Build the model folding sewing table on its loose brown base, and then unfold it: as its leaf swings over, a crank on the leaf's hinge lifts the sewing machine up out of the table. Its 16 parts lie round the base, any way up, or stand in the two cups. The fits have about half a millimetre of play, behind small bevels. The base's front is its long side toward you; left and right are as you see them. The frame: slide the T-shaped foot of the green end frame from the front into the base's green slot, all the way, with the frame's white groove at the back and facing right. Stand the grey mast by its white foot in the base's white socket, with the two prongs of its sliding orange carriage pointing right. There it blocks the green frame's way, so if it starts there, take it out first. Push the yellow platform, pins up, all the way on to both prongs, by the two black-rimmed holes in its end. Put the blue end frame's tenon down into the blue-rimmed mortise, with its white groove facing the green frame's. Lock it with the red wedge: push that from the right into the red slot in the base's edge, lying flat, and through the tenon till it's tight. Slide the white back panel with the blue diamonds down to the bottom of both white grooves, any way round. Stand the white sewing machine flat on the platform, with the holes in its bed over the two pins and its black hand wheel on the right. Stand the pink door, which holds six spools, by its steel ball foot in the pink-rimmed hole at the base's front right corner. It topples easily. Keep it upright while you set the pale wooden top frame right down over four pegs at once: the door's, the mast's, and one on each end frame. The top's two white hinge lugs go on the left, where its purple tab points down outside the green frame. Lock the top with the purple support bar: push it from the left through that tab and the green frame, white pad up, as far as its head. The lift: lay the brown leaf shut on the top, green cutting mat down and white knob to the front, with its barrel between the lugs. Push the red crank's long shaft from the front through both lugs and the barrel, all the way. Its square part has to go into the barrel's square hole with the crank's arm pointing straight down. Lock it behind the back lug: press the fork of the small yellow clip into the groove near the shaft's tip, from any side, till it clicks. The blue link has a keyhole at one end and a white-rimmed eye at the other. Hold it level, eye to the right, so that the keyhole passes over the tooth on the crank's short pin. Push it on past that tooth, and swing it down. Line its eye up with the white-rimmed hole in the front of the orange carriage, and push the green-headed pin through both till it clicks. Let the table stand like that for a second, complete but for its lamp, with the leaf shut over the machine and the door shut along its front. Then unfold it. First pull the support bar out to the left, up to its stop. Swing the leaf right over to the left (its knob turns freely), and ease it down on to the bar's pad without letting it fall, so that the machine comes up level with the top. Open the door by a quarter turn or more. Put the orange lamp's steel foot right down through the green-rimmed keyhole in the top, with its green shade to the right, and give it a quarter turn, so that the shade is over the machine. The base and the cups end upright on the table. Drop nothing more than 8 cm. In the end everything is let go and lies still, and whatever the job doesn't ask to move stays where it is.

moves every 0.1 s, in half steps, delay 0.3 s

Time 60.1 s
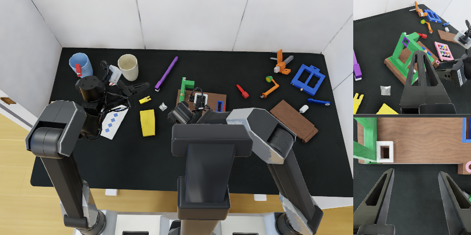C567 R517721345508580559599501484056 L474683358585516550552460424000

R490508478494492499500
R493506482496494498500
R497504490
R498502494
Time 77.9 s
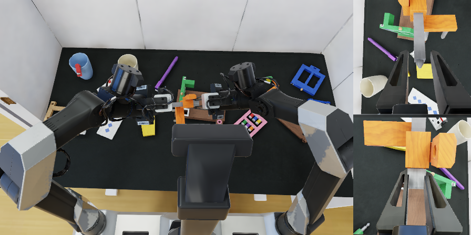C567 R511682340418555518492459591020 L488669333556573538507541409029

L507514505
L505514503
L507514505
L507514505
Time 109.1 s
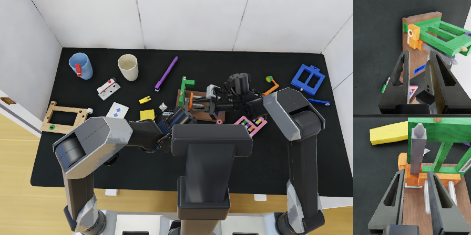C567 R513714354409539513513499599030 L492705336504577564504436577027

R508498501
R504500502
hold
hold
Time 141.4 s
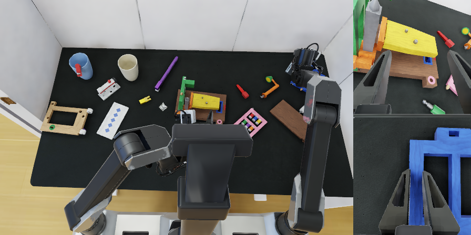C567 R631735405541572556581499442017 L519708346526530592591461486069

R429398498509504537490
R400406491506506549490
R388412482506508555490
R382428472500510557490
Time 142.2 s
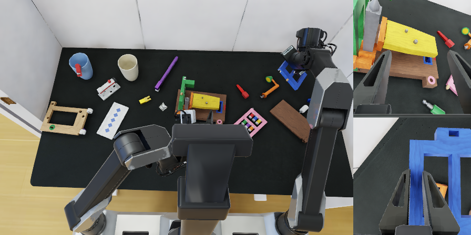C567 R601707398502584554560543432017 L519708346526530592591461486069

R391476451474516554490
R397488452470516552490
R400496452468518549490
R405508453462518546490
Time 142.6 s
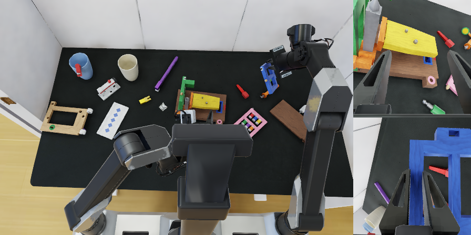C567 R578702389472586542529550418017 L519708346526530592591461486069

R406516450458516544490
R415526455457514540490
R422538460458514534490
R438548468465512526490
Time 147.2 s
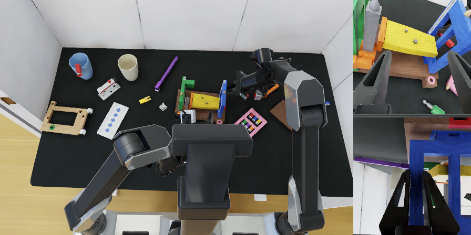C567 R543720372431571510487501401017 L519708346526530592591461486069

R500506500
hold
hold
hold
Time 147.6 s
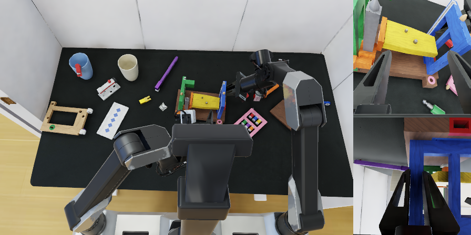C567 R543721372431571510487501401017 L519708346526530592591461486069

R500500500500500503514
R500500500501500502514
R500500500500500500512
hold
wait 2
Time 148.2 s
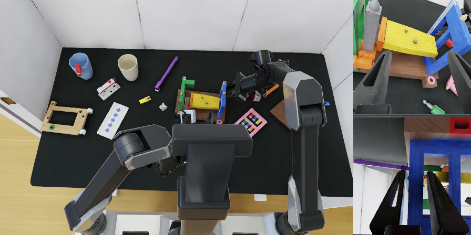C567 R543721372430571510487501401030 L519708346526530592591461486069

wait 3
R507490499
R514482499
R524474498
R531466500
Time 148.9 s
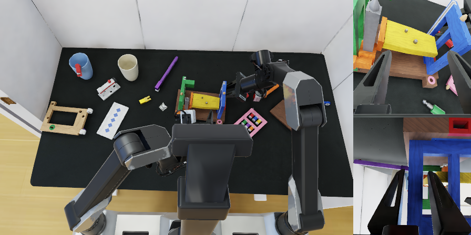C567 R543721372430571509487500401030 L519708346526530592591461486069

R528468500
R526474500
R514484499
R506492501
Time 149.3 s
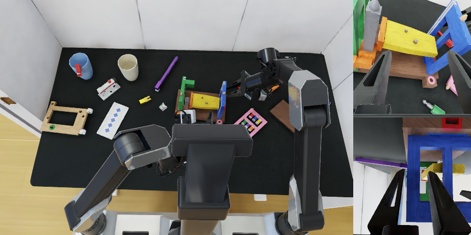C567 R548716371430571509487500401030 L519708346526530592591461486069

hold
hold
hold
R504502502510494500500
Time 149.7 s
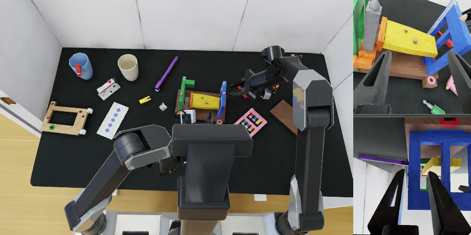C567 R550715371430571509487500401030 L519708346526530592591461486069

R508508504519488495500
R512514506528480490500
R513516507534476488500
R516518507540472486500
R521518506545466482500
R522518505546466481500
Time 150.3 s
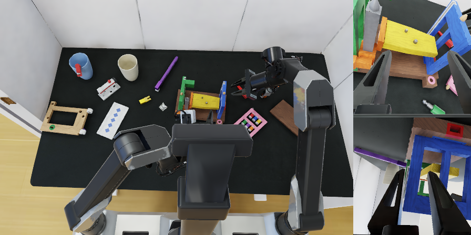C567 R551717372433573514506524403030 L519708346526530592591461486069

R522518505546466481500
R523516502544466478500
R523514500544466478500
R524510498544464475500
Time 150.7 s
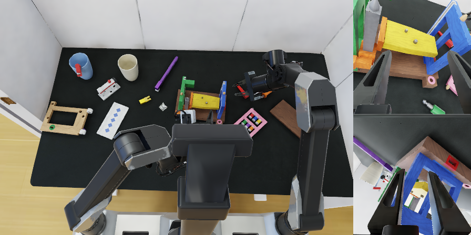C567 R555721373439576523536552423030 L519708346526530592591461486069

R526508497543464473500
R525506496541464475500
R526506494540466473500
R528504493539466471500
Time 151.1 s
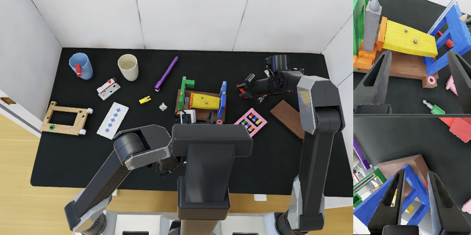C567 R560723373445577532564563457030 L519708346526530592591461486069

R528502490540464470500
R528500490539464469500
R528500487535466467500
R527500486535466467500
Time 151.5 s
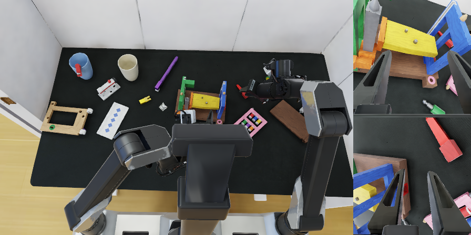C567 R565723372452578541584554496030 L519708346526530592591461486069

R527500486536464465500
R526502487531468465500
R522504490528472467500
R513508494523474474500
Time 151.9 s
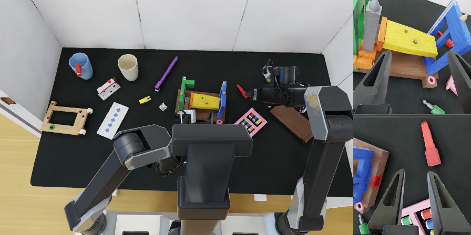C567 R570723370460577549591527532030 L519708346526530592591461486069

R507512497518480478500
R501518507513488484500
R496524514508492491500
R496520508502496496500
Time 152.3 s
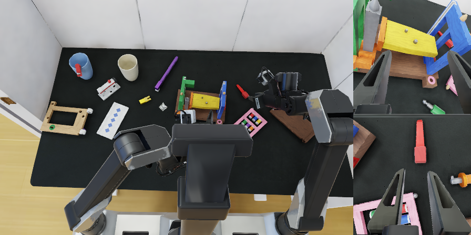C567 R573724370465576555587505549030 L519708346526530592591461486069

R498510501
hold
hold
hold
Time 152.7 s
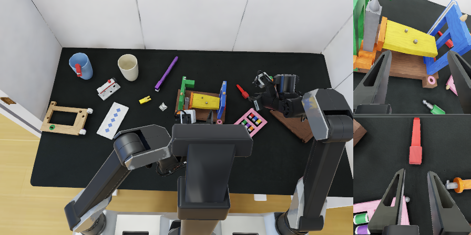C567 R573728371466576555586501552030 L519708346526530592591461486069

hold
R492512512
R485522520502502499500
R485526517
R489526512
R493520513
R492518512
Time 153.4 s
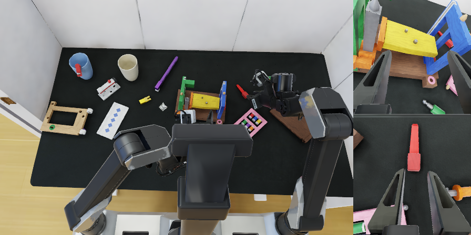C567 R571730374467576556586499552030 L519708346526530592591461486069

R492516509
R493512508
R496512508
R496514508
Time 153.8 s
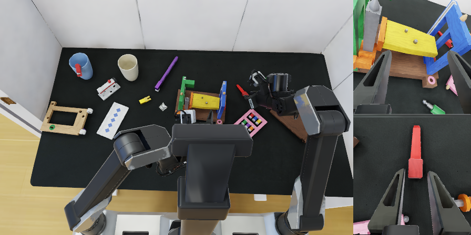C567 R570733376467576556586499552030 L519708346526530592591461486069

R496514508
R495510504
R497504503
hold
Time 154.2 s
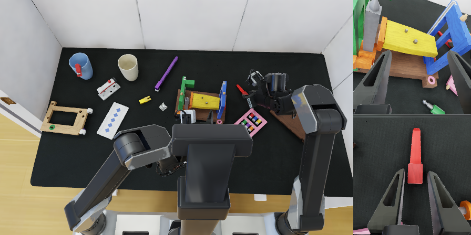C567 R569735377467576556586499552030 L519708346526530592591461486069

hold
hold
R500504500
hold
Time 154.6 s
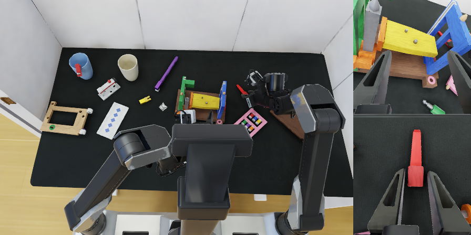C567 R569735378467576556586499551030 L519708346526530592591461486069

hold
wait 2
R500500500500500500470
R500500500497500500470
R500500500497500500484
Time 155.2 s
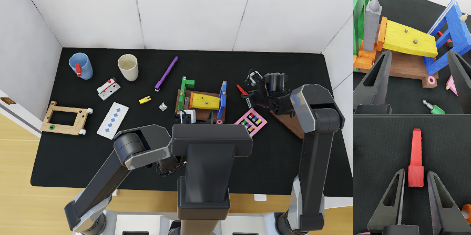C567 R569735378467576556586499551024 L519708346526530592591461486069

R499500498500500500484
R500502497500500500484
hold
hold
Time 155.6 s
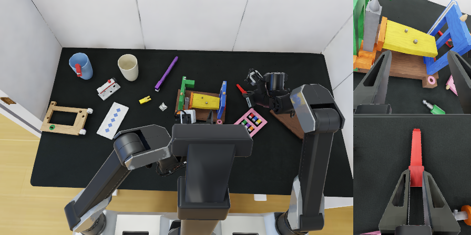C567 R569735378467576556586499551017 L519708346526530592591461486069

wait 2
R500482500
R500466500
R499442498500498500490
R497426500503496500490
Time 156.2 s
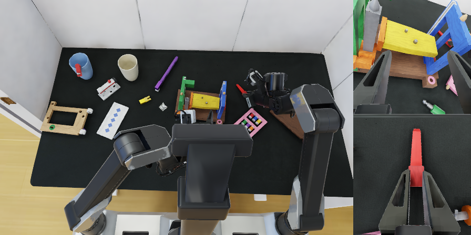C567 R569735378467576556586500551017 L519708346526530592591461486069

R496422485500478497490
R495428471497462493490
R499448460496452495490
R500464456496444498490
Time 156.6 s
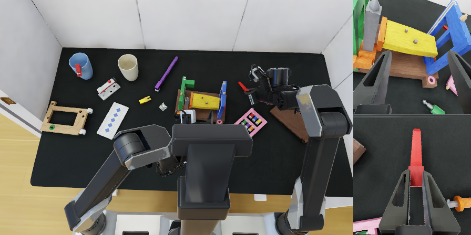C567 R568723374462578549579499561017 L519708346526530592591461486069

R505498455494444502490
R504520458498444507490
R508548462499452511490
R509560470501460514490
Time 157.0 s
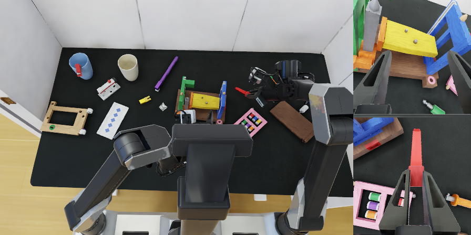C567 R566716366448579532551499586017 L519708346526530592591461486069

R501566479503468513490
R493566485503474513490
R480544491502484512490
R471526495499494506490
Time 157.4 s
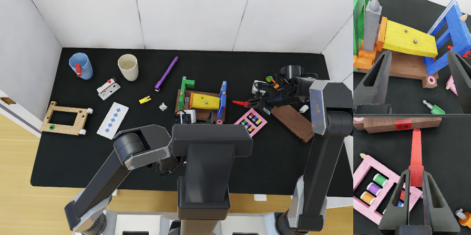C567 R566728359433573513518499598017 L519708346526530592591461486069

R480508501
R489502499
hold
hold
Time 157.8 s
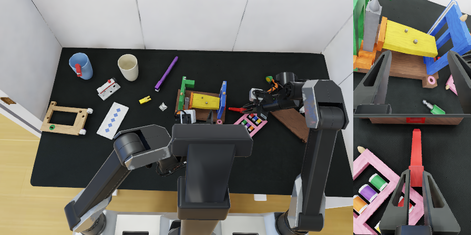C567 R563733358430570510513499599017 L519708346526530592591461486069

hold
R494498502
R488498504
R490500503
R488500502
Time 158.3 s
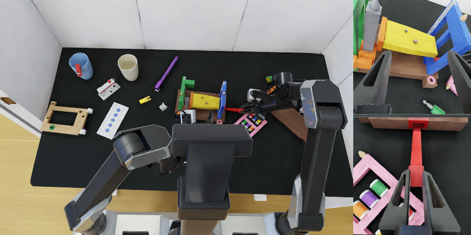C567 R562733358429570510514500599017 L519708346526530592591461486069

R487500503
R491500502
R496500501
hold
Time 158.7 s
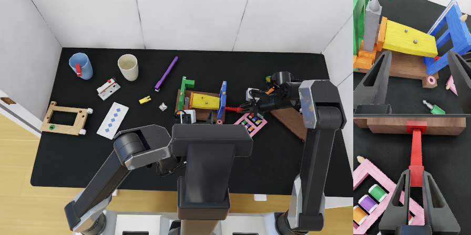C567 R560733359429570510514499599017 L519708346526530592591461486069

hold
R490500500
R483500501
R480500501
R483500501
